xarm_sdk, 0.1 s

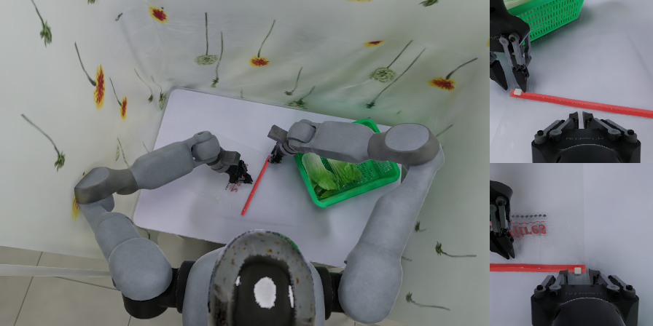R 477 -66 23, 11 27 -96, 93 -37 0, 33. L 376 6 14, -12 -55 -83, -98 22 0, 9. Camera 19 24 1280, 32 1 -95, 4 -100 1
right.set_servo_cartesian([477.3, -66.2, 23.1, 179.9, -16.7, 68.0])
right.set_gripper_position(275)
left.set_servo_cartesian([375.7, 6.1, 14.0, -179.8, -34.1, -102.8])
left.set_gripper_position(73)

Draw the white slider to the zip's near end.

right.set_servo_cartesian([474.1, -65.8, 15.6, 180.2, -15.8, 67.3])
right.set_gripper_position(267)
left.set_servo_cartesian([374.8, 7.2, 11.8, -180.0, -33.9, -102.5])
left.set_gripper_position(0)
